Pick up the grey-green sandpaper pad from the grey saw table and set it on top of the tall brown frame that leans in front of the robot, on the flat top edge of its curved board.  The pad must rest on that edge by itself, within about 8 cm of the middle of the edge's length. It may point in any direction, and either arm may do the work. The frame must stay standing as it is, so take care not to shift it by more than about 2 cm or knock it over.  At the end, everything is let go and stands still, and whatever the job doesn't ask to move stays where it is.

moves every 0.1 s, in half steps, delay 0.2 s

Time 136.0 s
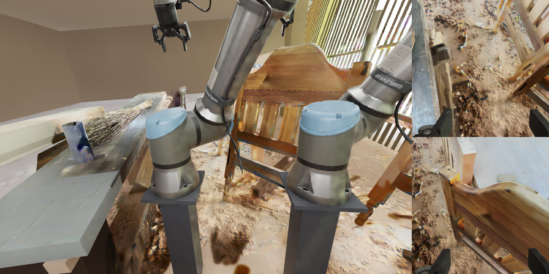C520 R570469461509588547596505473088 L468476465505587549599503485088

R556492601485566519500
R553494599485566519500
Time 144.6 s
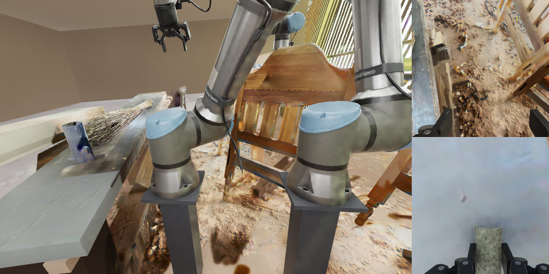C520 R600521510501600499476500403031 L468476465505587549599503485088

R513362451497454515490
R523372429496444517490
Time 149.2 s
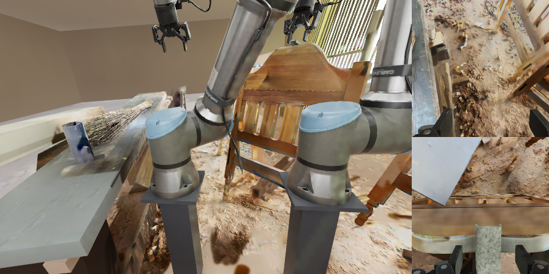C520 R598475463481597484561499421070 L468476465505587549599503485088

R517422514
R516430513
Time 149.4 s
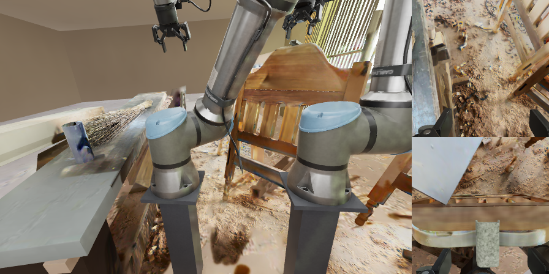C520 R599470464480597484561499421087 L468476465505587549599503485088

R513446509
R507474504
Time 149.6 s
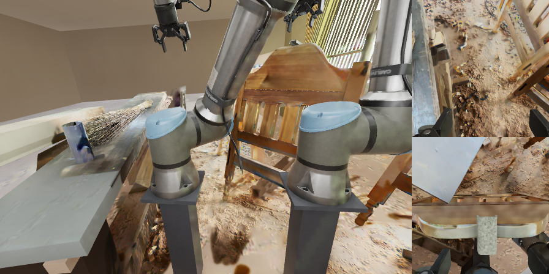C520 R601462465480597484561499421088 L468476465505587549599503485088

R503490502
hold
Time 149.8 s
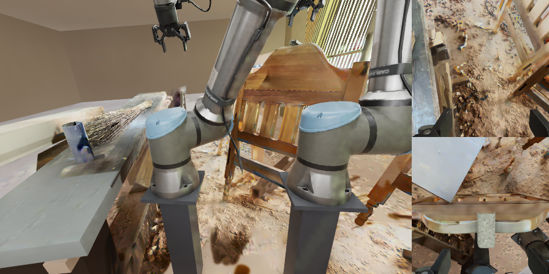C520 R602458466480597484561499421088 L468476465505587549599503485088

hold
hold
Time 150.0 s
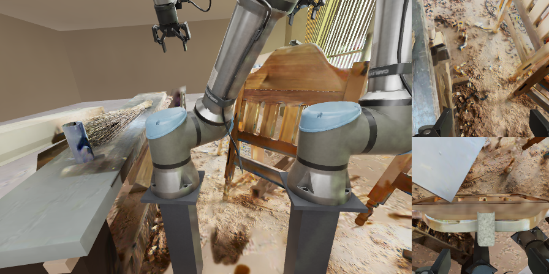C520 R602457466480597484561499421088 L468476465505587549599503485088

hold
hold
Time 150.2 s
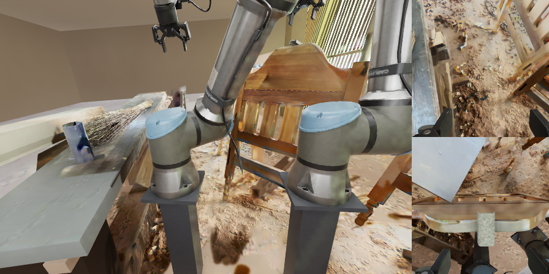C520 R602457466480597484561499421088 L468476465505587549599503485088

hold
hold
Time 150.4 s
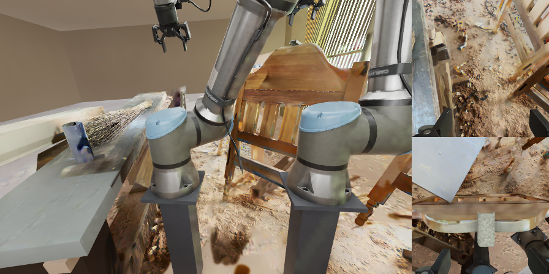C520 R602458466480597484561499421088 L468476465505587549599503485088

hold
hold
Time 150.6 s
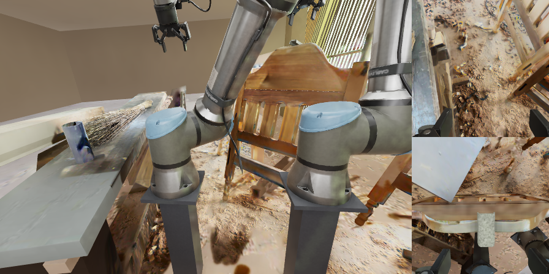C520 R602458466480597484561499421088 L468476465505587549599503485088

hold
hold
